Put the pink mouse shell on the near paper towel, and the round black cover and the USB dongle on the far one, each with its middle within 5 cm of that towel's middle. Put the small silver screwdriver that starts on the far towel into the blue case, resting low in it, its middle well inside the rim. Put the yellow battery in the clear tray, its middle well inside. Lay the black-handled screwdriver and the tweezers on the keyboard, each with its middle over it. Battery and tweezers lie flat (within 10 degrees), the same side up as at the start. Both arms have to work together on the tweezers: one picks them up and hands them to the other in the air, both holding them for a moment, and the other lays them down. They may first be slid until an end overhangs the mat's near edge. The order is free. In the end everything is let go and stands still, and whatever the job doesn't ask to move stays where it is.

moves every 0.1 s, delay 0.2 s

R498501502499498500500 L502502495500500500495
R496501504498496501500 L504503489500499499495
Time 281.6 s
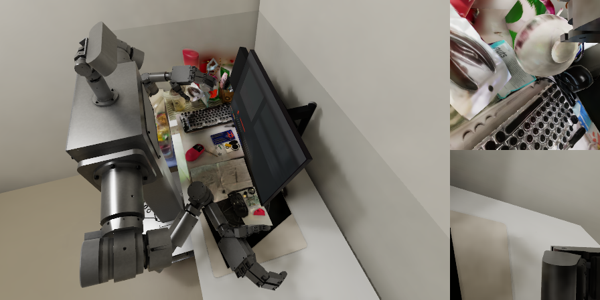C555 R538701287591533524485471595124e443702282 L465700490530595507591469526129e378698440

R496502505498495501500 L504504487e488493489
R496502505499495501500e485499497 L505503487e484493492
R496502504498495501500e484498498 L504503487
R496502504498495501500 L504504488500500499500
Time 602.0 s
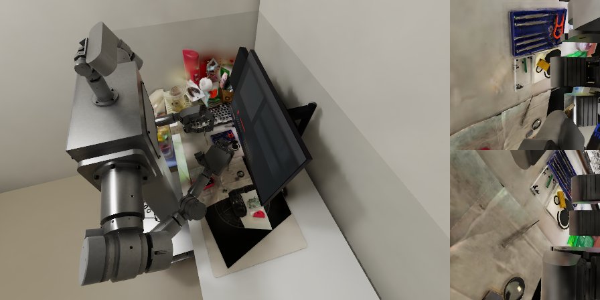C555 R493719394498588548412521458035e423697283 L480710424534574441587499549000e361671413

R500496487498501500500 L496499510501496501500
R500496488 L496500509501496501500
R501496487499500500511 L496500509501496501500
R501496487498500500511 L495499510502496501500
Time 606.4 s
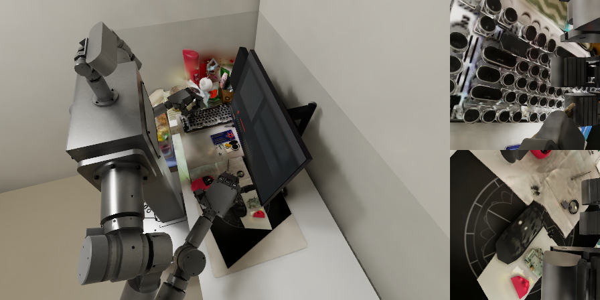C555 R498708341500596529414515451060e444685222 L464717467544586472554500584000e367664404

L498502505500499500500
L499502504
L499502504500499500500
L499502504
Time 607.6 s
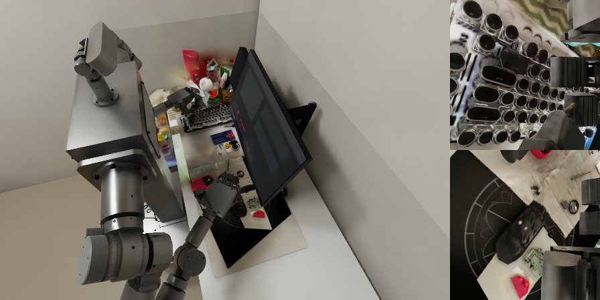C555 R498708341500596529414515451060e444685222 L463720471543586474550501586000e371665403

R498500501 L500501502501499500500
L500501502
L499501502
L499501502
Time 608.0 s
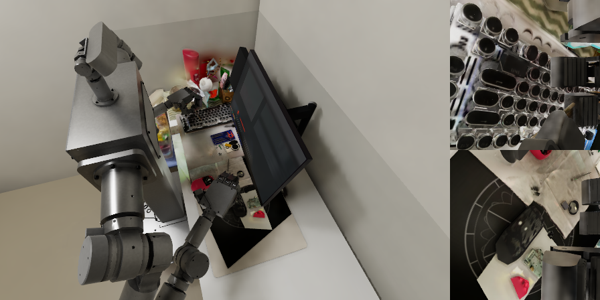C555 R498708341500596529414515451060e443685222 L463720472543587475550500587000e371666403

L500501502
hold
hold
hold
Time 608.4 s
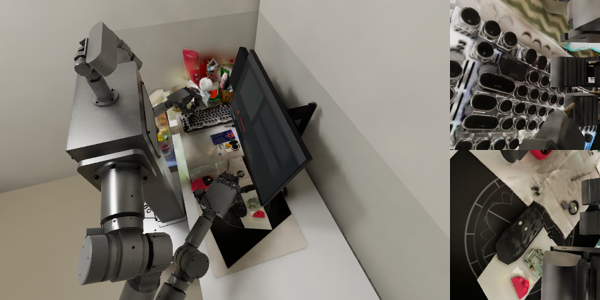C555 R498708341500596529414515451060e443685223 L463720473544587476549500587000e372666403

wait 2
L503501499
L507501499
L509500499
L508500498
L507501498
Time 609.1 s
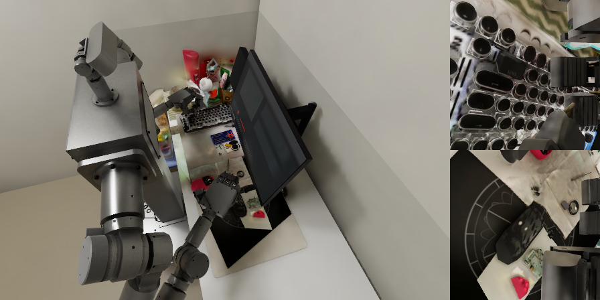C555 R498708341500596529414515451060e443685223 L464721473544587476549500587000e372667403

L505500499
L503502500
L503504500
L503504499
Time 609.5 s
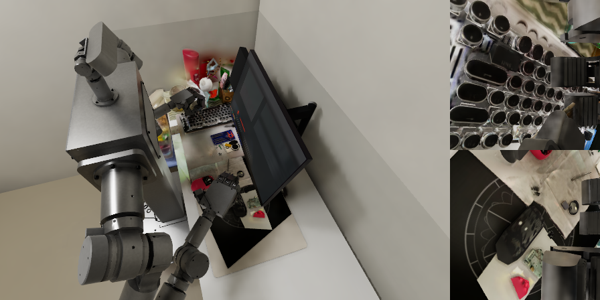C555 R498708341500596529414515451060e443685223 L467721472544587475549500587000e374667403

L502503499
L501503500
L500503501
L500503501
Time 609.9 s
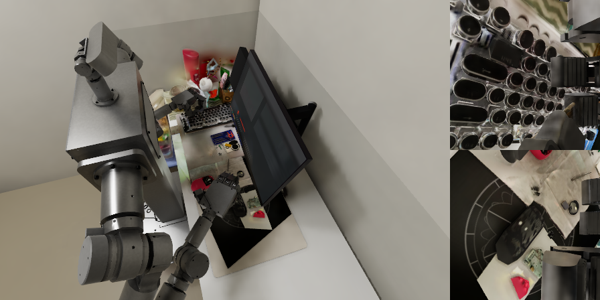C555 R498708341500596529414515451060e443685223 L468723472544586475549500587000e375668403

L499503501
L499503501
L500502500
L500501500
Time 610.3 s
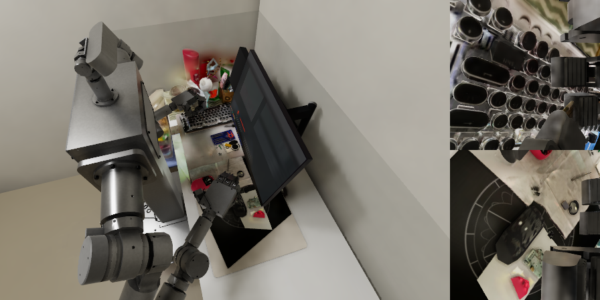C555 R498708341500596529414515451060e443685223 L468724472544586475549500587000e376669404

L499502501
L499502501
L500502500
L500502500
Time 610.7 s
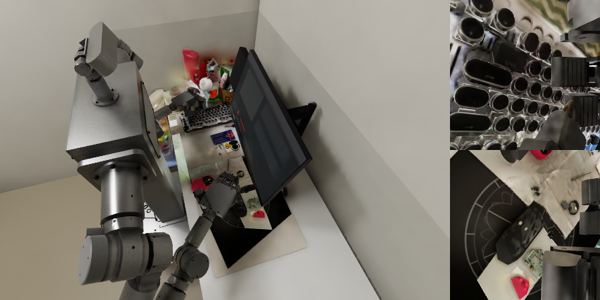C555 R498708341500596529414515451060e443685223 L468725472544587475549500587000e376670404

L499502501
L499502501
L500502501
L500502500e505500498
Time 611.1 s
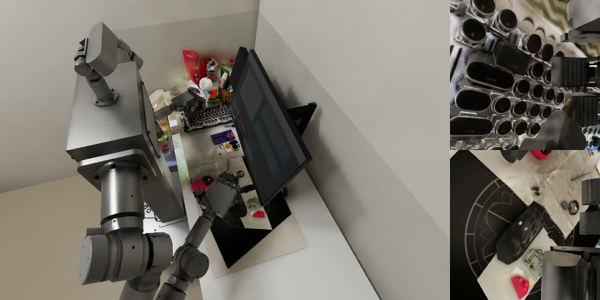C555 R498708341500596529414515451060e443685223 L467726473544587475549500587000e376670404

L500502500e505499498
hold
hold
hold
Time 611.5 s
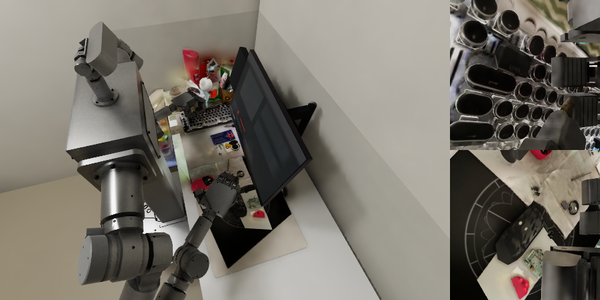C555 R498708341500596529414515451060e443685223 L467727473544587476549500587000e377670404

hold
L500500500500499500514
L500501500500499500512
L500500500500500500522
L500499500500500500516
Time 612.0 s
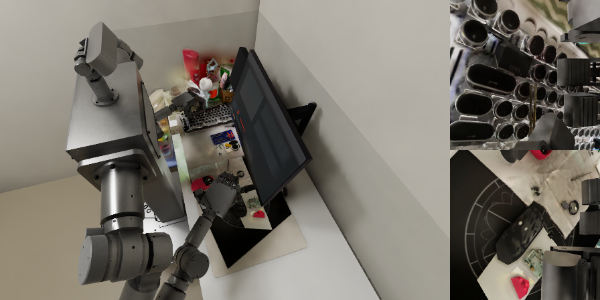C555 R498708341500596529414515451060e443685223 L467727473544587476549500587003e377670404

L500499500500500500507
hold
hold
hold
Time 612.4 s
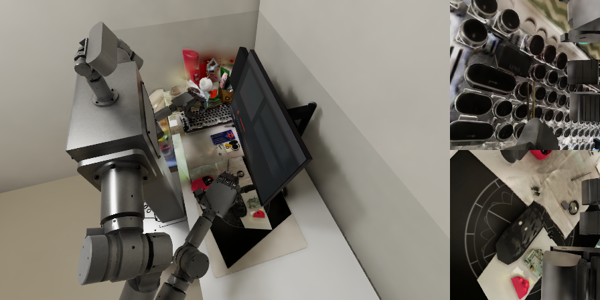C555 R498708341500596529414515451060e443685223 L467727473544587476549500587025e377670404

L503495499500503500510
L506491498500505501510
L507489497501506501505
L507489497501506501500
L505493498500504501500
L506495496501506501508
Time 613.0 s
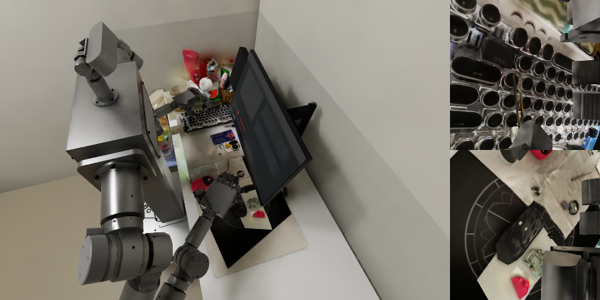C555 R498708341500596529414515451060e443685223 L470723472542587473554500584034e374671406

L508494494503509502508
L508494493503510503500
L507495494502508503508
L505496496502506502508
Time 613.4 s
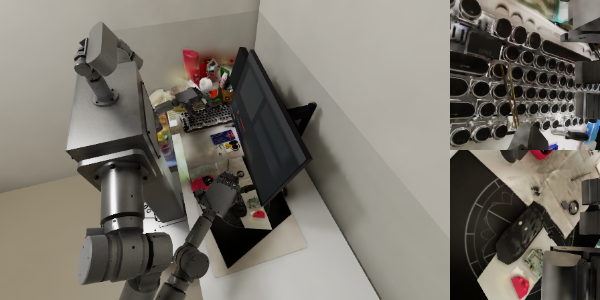C555 R498708341500596529414515451060e443685223 L472720470536589471563500578040e369673409

L504497496502505501500
L504497497502505501500
L504498497501505502500
L504498497501504502500
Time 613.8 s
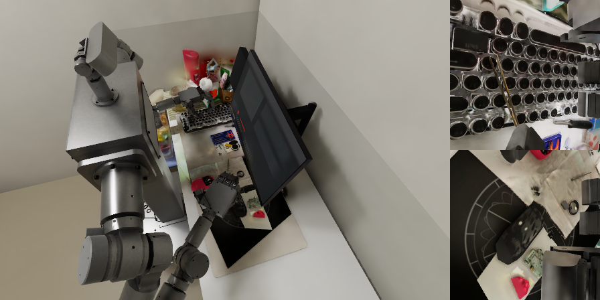C555 R498708341500596529414515451060e443685223 L475719468531590470570500571047e365676414

L503498498501503501500
L502498498501503500508
L502499498501503501508
L502499498501503501500
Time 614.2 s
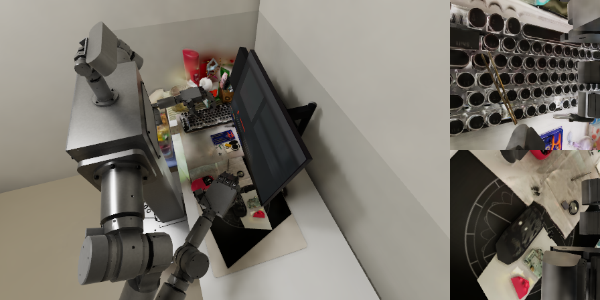C555 R498708341500596529414515451060e443685223 L476718467528591469574500567049e363678418

L502499499
L502499499500502500500
L502499499500502501500
L502499499501502501500
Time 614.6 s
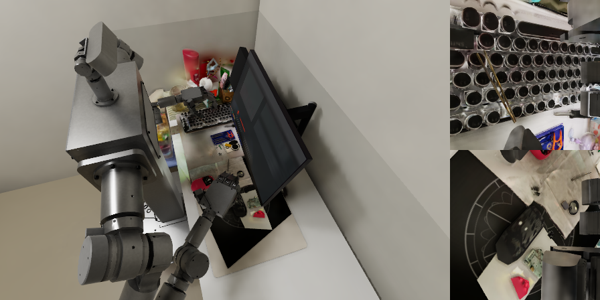C555 R498708341500596529414515451060e443685223 L477717466526592469576500565053e361680421

L502498498
L501498498501502500500
L501499499
L502499499501502501500
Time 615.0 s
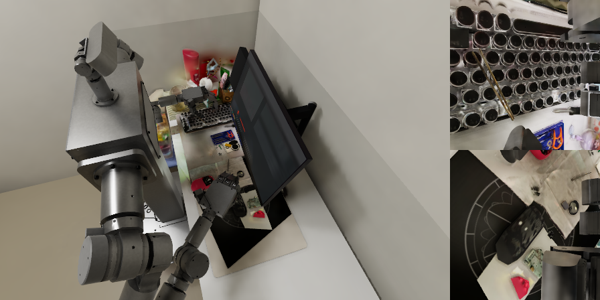C555 R498708341500596529414515451060e443685223 L478717466524592469578500562053e360681424

L502499499e495504510
L501499499501502501500
L501499498
L502499499500502500500
